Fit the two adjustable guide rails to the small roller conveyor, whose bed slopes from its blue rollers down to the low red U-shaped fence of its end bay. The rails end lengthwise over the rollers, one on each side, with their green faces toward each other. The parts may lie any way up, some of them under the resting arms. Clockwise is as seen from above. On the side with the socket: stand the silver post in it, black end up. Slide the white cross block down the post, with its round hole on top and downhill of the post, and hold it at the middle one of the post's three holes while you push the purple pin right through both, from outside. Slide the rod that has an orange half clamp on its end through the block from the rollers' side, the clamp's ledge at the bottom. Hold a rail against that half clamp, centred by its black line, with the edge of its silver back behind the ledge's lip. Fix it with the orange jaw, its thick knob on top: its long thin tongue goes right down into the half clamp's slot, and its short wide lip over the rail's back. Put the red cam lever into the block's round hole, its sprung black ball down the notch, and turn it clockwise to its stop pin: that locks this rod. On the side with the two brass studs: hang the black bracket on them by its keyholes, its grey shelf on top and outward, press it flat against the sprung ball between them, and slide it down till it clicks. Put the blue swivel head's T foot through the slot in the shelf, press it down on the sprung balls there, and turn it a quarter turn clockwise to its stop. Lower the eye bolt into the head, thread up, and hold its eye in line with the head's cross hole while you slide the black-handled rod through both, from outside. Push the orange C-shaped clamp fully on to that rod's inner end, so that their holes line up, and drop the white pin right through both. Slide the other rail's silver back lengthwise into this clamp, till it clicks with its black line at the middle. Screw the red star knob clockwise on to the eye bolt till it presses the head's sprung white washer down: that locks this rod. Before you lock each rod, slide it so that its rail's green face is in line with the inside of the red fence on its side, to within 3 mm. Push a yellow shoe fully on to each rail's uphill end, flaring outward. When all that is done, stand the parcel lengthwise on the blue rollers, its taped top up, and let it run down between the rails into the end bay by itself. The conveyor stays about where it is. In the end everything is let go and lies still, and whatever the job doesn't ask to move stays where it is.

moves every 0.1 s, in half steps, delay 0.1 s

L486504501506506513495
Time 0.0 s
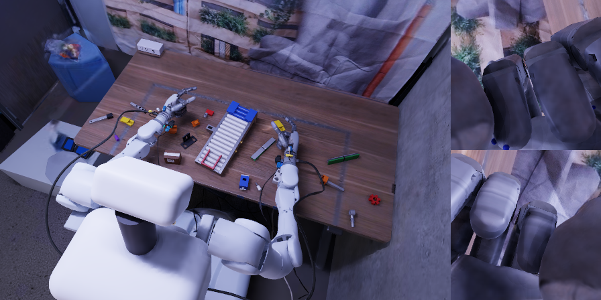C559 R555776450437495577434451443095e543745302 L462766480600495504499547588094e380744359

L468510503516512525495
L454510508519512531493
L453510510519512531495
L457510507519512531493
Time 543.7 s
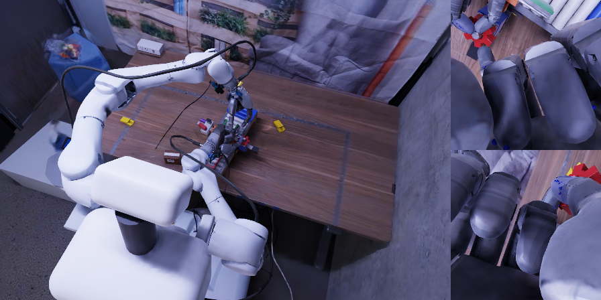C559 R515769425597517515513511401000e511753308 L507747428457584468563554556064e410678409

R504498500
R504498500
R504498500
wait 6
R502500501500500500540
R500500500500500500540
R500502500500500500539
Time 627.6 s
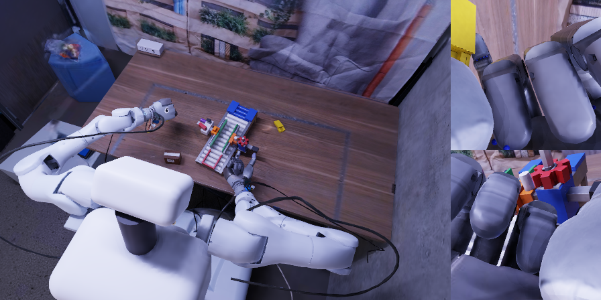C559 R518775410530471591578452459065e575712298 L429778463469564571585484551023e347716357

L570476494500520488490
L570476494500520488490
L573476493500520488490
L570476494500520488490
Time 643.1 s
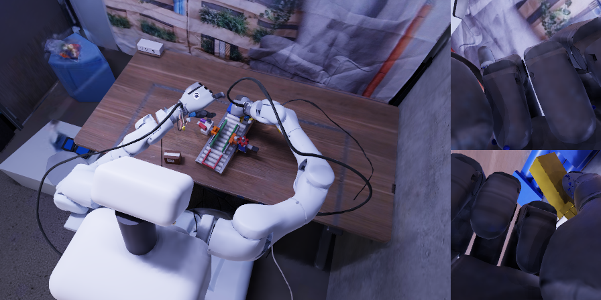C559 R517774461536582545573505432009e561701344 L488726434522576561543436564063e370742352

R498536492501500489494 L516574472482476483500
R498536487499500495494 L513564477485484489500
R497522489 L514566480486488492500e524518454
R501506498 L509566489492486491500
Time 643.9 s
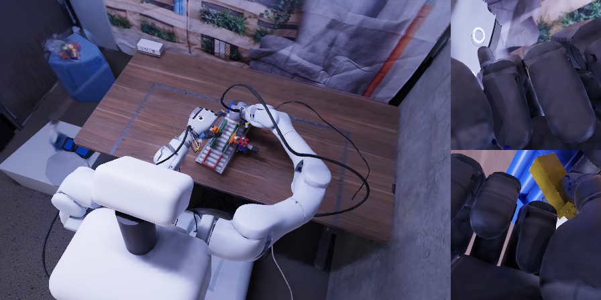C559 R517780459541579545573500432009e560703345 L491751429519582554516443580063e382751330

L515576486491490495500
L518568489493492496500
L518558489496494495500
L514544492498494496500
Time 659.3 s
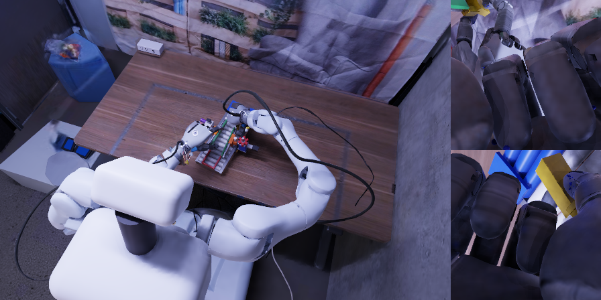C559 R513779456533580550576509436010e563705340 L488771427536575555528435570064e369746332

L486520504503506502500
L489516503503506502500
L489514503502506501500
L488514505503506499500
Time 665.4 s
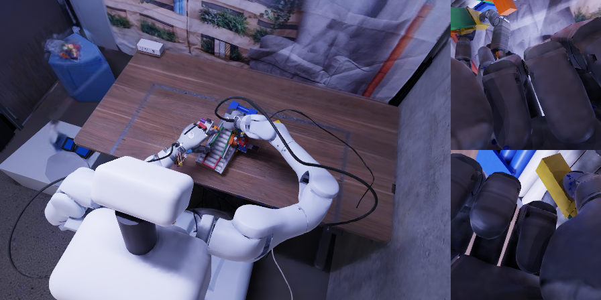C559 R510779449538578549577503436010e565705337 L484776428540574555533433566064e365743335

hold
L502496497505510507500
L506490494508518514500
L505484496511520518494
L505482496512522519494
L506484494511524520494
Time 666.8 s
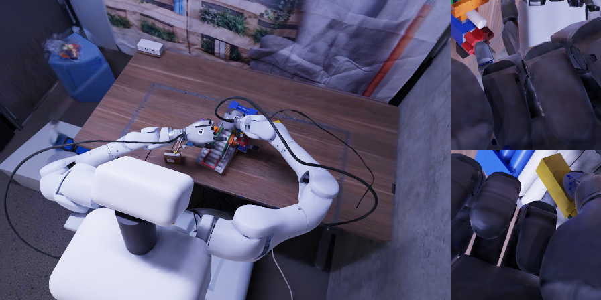C559 R510780449538578549577503436010e565705337 L489770422537577552581446523046e359729361

L508500498514528524500
L510500499515526522495
L511500497515526522500
L512504495513528521495
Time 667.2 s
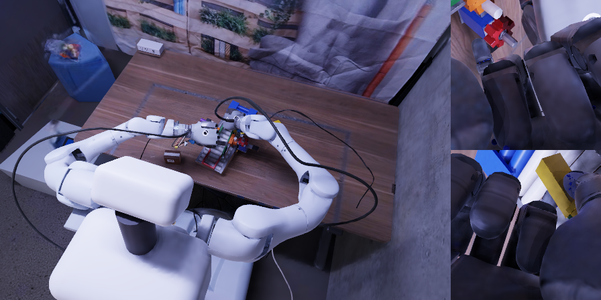C559 R510780449538578549577503436010e565705337 L490771420535578552590457504039e361725370

L514506496513528521500
L514512496513528521500
L517516494513528521500
L515518495511524518500
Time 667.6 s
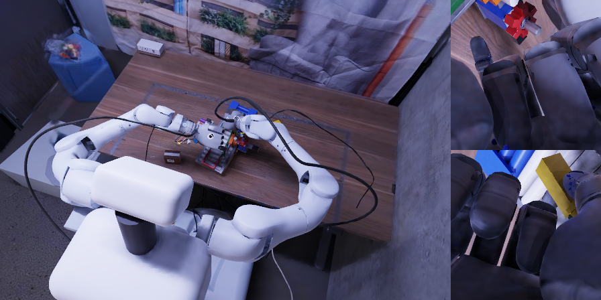C559 R510780449538578549577503436010e565705337 L492774418532579552595475480033e369722381

L515512495509520512500
L510512494506514510500
L507510495503510506500
L506510497505510507500
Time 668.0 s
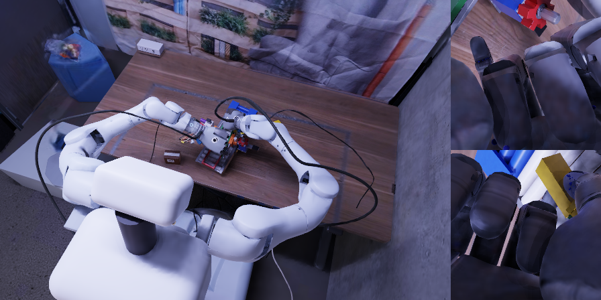C559 R510780449538578549577503436010e565705337 L494777417531579553593485467033e376720387

L506512497504510509500
L507512495504510509500
L506512497505510507500
L506506497502506504500
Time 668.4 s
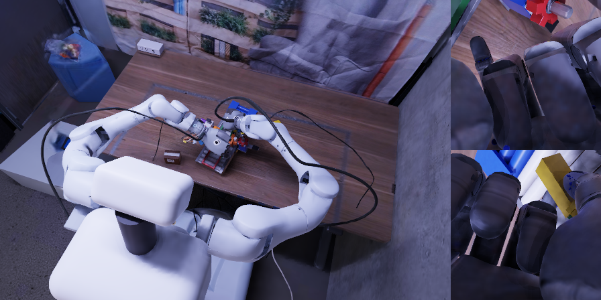C559 R510780449538578549577503436010e565705337 L494780416530579553592491461033e379719389

L504502498
hold
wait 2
L504510505500500500495
L507516508500500500495
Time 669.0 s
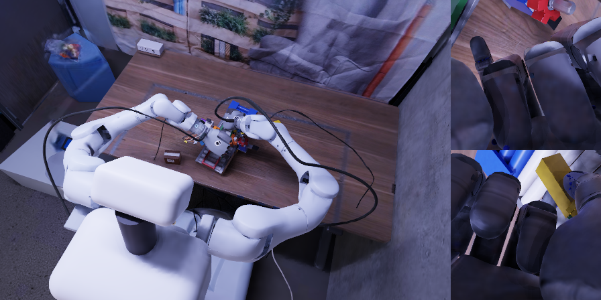C559 R510780449538578549577503436010e565705337 L495780416530579553591493459032e381719390

L508518509
L508512507
L508510507
L508508507
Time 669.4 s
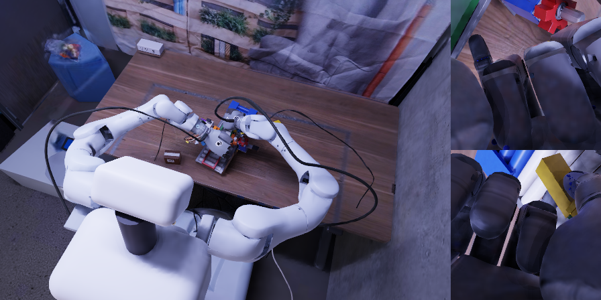C559 R510780449538578549577503436010e565705337 L495783418530579553591493459028e382719391

L506508506
L504506505
L504506505
L505502503
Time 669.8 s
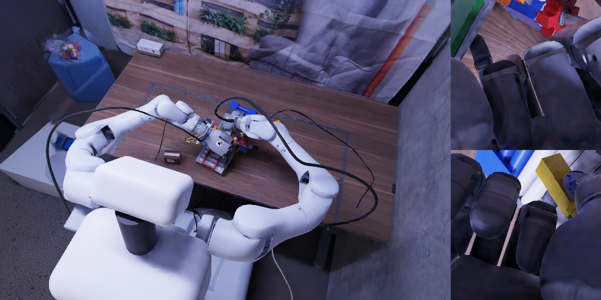C559 R510780449538578549577503436010e565705337 L496785419530579553591493459028e384719391

hold
L503500499501500498473
L502500501501500498473
L500500500500500500490
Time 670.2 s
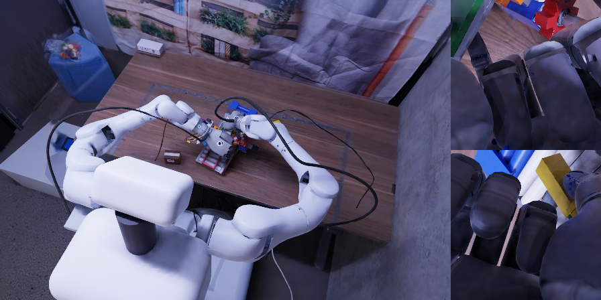C559 R510780449538578549577503436010e565705337 L497785419531579553591492459013e384720391

L500500500500500500490
L500500500500500500490
L501500503
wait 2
L501500505
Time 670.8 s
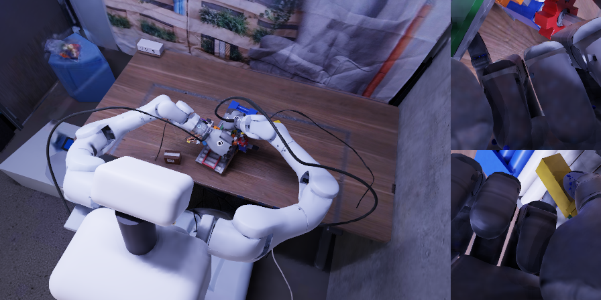C559 R510780449538578549577503436010e565705337 L497785419531579553591492459013e384720391

L501500505
L500500504
L500500504
L500500504
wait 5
L502500504
L501500505
L501500505
L501500505
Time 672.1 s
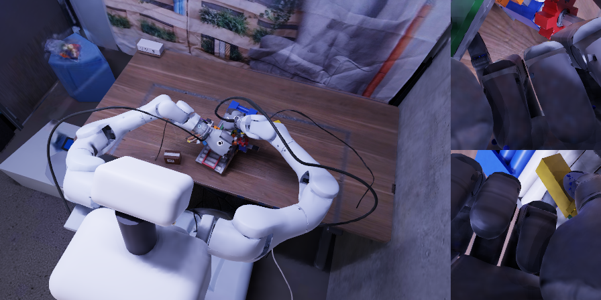C559 R510780449539578549577503436010e565705337 L497785419531579552591492458013e384719391

L501500505
L501500505
L501500505
L501500505
L501500505
L501500505
L501500505
L501500505
L501498505
L501498505
L501500505
L501500505
L501498505
R500500500500500500516 L501498505
R500500500500500500516 L501498505
R500500500500500500511 L501498505
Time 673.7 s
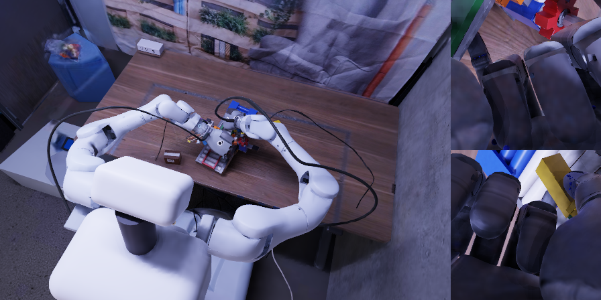C559 R510780449538578549577503436014e565705337 L497785419531579552591492458013e384719391

R504498505 L500500504
R506498506
R505498503
R505498503
R505494503
R505490503
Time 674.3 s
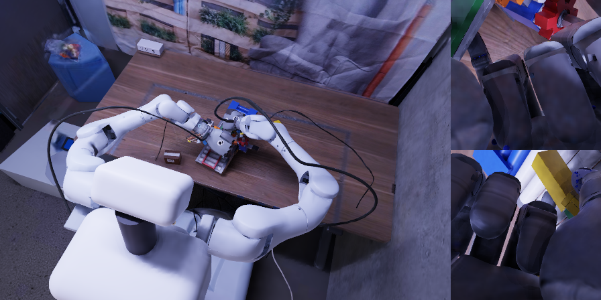C559 R509780449538578549577503436020e565705337 L497785419531579552591492458013e385719391

R506482506
R506474506
R507464508
R507460508
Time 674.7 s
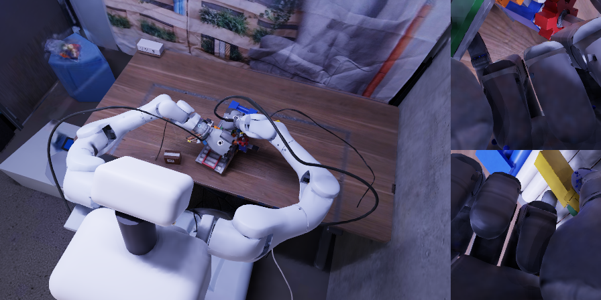C559 R509778448538579549577502436020e565704337 L497785420531579553591492458013e385719391

R508470509
R509484508
R509494505
R507496504
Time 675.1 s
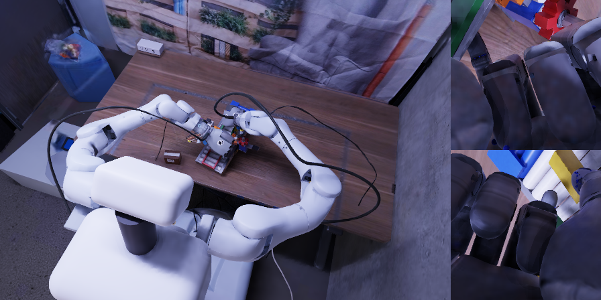C559 R509774448538578549577503436020e566703337 L497785420531579553591492458013e385719391

R507496504
R507496504
R507496504
R504496505
R502498504
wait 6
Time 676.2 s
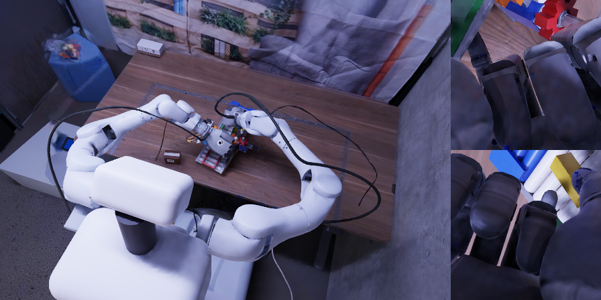C559 R510773449538578549577503436020e566702337 L497785420531579553591492458013e385719391

hold
R498476499497504501508
R497454498495506501508
R492422498493508501516
R492408498491512500513
R489392499491514500521
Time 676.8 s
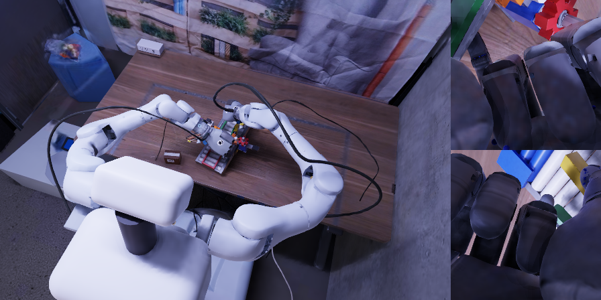C559 R510764448541581542572499431036e566699340 L497785420531579553591492458013e385719391

R488384498489516499516
R486382497487520499519
R485386498484524500513
R488416498481528501506
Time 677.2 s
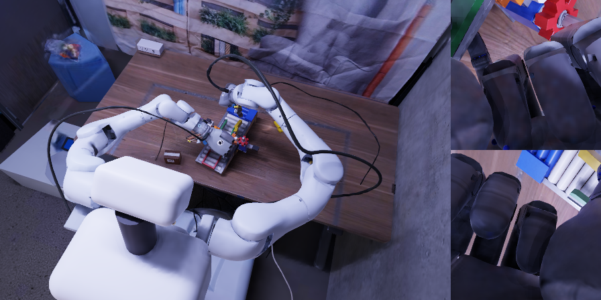C559 R508743446546585527562491422061e564690346 L497785420531579553591492458013e385719391

R486444497479528500500
R486478492478528499500
R486496492478530499500
R485522489477530501500e464466530
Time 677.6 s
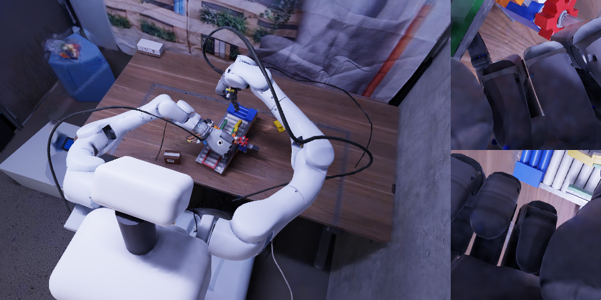C559 R505733445549587504545479413064e557683354 L497785420531579553591492458013e385719391

R485538489477530501500e465466529
R496558491479526497500
R493570492480522498500
R493570489482520499500
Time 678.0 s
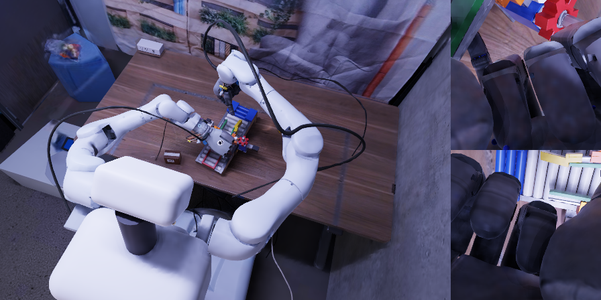C559 R503741443547586481527466410064e550679360 L497785420531579553591492458013e385719391

R494560490486514501500e476490514
R496550491488510500500e485478510
R508536498493508496500
R504530498495506497500
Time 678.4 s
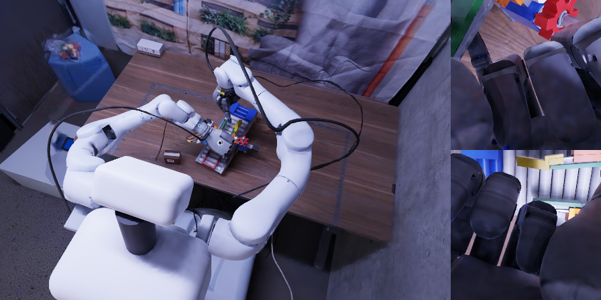C559 R501751442544584469519458411064e545679362 L497785420531579553591492458013e385719391

R499526495496506500500
R497524494496504500500e491482504
R499522495e490476506
R507516499498502496500
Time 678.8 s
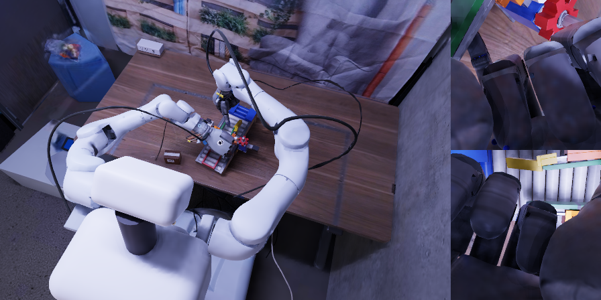C559 R500756441542584466516456412064e543679363 L497785420531579553591492458013e385719391

R505516499497504498500
R500518496496504500500
R499514495e494490503
R500510496e496488502
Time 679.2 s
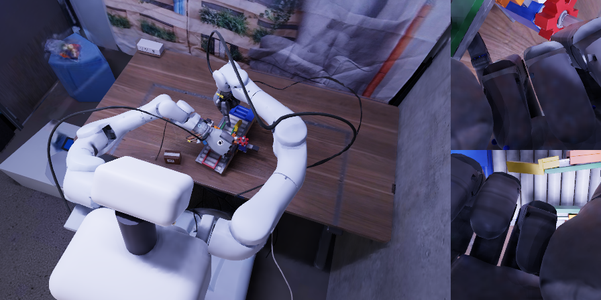C559 R501758442543583464514455412064e542677364 L497785420531579553591492458013e385719391

R505502499
hold
hold
hold
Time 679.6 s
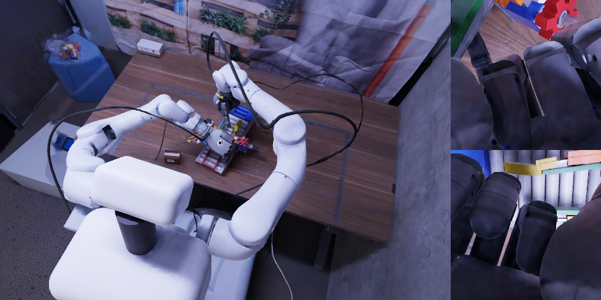C559 R501759442543583463513454412064e541676364 L497785420531579553591492458013e385719391

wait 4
L500498504500502500490
L501498507500506500490
L501498510502508501490
L502498513502508501490
L504496514502510501490
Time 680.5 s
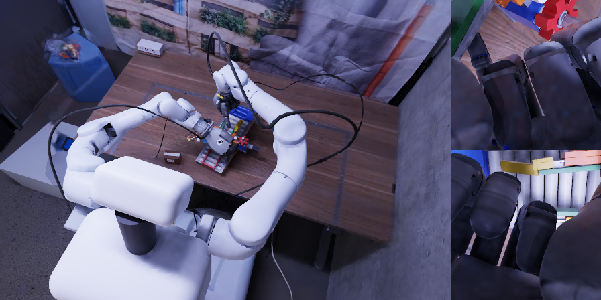C559 R501759441543582463513454412064e541676364 L497785421533579551589492455013e386718393

L503496515502510501490
L505496515502506501490
L505496512
L504498505
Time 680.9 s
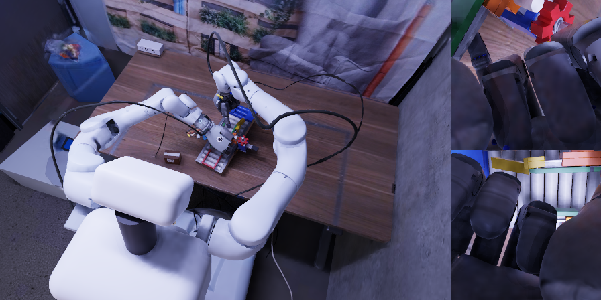C559 R501759441543582463513454412064e541676364 L497785424535579550586493450013e388715395

L503498502
L503498502
L503498502
hold
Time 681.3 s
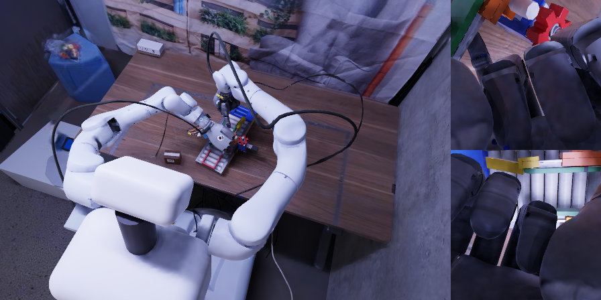C559 R501759441543582463513454412064e541676364 L498785425535579550586494450013e389715396

hold
L500498496
L500498496
L500500496
L500500496
L500500496
L500500496
L500500496
L500500496
L500500496
L500500496
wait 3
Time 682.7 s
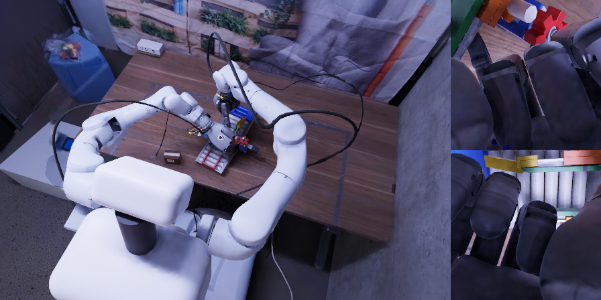C559 R501759441543582463513454412064e541676364 L498784425535579550586494450013e390715396

hold
L499500502500502500490
L501500503500504500490
hold
L502498504500504500490
hold
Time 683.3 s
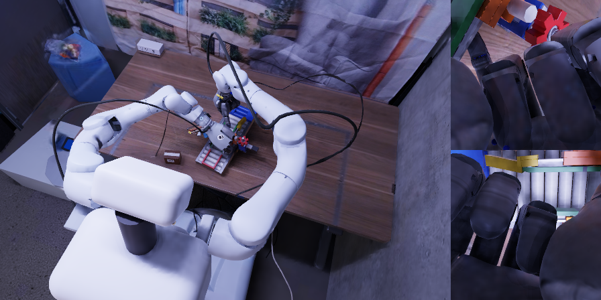C559 R501759441543582463513454412064e541676364 L498784425536579549585493448013e390714397

L502500501502500501490
hold
hold
hold
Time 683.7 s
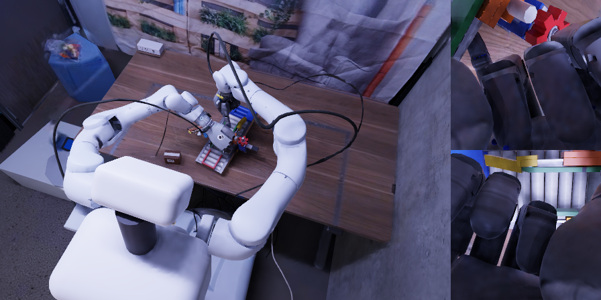C559 R501759441543582463513454412064e541676364 L498784425536579550585494448013e391714397

hold
L503498502
L502498504
L502498504
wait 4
L502500504
L502500504
L502500504
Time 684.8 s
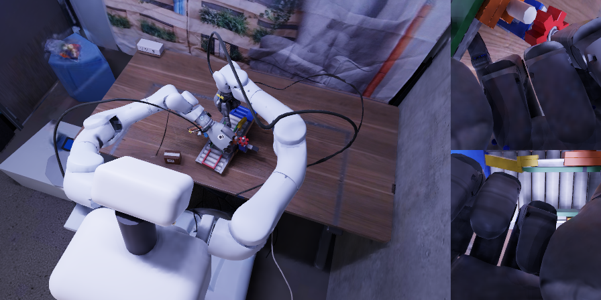C559 R501759441543582463513454412064e541676364 L498784425536579549585494448013e391714397

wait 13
L501500503
L501500503500500500517
L501500503500500500517
L501500503500498500512
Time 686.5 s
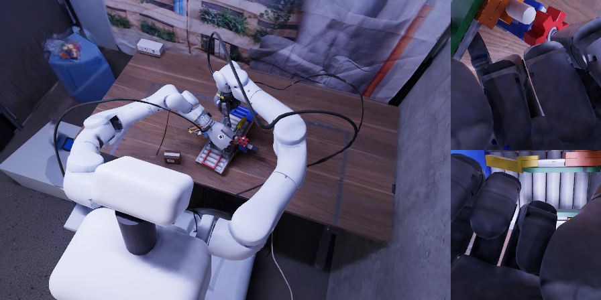C559 R501759441543582463513454412064e541676364 L498784426536579549585494448018e391714397

hold
hold
hold
hold
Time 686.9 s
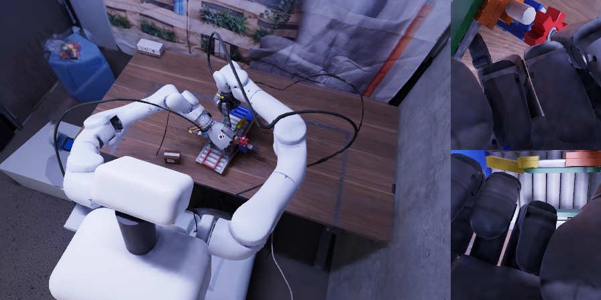C559 R501759442543582463513454412064e541676364 L498784426536580549585494448024e391714397

L498496499
L497494498
L495486493
L494480490
L493472484
